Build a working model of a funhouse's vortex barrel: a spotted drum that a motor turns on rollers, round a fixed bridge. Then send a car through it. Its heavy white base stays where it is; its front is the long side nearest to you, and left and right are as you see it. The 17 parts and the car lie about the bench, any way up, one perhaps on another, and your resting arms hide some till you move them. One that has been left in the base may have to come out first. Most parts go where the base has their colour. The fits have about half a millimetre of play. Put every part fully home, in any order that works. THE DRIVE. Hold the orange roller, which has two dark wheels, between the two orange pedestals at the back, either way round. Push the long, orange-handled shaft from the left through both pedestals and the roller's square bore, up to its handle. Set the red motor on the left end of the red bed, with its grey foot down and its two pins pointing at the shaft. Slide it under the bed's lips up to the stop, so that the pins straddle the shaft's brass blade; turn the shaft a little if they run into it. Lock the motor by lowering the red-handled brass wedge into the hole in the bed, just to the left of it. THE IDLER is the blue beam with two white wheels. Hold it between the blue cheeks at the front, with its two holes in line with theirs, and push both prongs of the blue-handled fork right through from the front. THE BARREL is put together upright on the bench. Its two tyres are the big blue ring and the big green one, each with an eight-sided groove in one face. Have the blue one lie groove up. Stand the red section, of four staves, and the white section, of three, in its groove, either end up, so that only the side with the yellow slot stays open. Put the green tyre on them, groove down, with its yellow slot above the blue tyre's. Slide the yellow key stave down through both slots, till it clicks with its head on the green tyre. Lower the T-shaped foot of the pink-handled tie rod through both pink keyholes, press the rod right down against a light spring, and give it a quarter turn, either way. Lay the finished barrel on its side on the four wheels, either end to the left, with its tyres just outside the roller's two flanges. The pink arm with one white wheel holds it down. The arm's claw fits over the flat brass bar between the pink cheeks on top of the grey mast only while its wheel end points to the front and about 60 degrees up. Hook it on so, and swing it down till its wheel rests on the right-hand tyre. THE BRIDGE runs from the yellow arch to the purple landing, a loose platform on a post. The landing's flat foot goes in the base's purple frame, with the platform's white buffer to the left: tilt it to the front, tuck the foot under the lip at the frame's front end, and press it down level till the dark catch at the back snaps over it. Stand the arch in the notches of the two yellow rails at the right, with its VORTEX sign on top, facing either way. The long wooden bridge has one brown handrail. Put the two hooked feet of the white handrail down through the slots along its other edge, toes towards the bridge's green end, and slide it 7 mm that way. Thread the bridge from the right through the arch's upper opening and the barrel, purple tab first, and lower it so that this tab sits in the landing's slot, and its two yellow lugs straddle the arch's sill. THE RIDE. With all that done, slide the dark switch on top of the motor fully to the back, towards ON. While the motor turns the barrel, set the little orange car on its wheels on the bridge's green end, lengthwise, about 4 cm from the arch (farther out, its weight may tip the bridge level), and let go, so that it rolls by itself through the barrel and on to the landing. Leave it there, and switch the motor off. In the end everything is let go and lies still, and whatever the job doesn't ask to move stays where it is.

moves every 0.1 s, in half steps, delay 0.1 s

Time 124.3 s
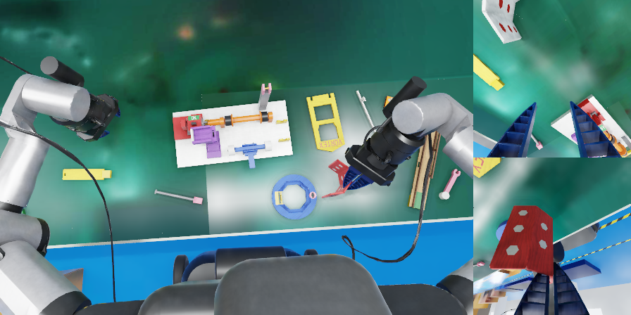C581 R565734264467586461573498432005e620644242 L412734308503600509560491580047e401653239

R412484455502556500496e536486441 L375498507511536529500
R421484451504556502496e535484437 L383500506511534527500
R437494449502556502496 L405502504510526521500
R449498450502554502496 L421502502506520517500e490504483
R468512456500544500496 L460502502503510510500e499508492
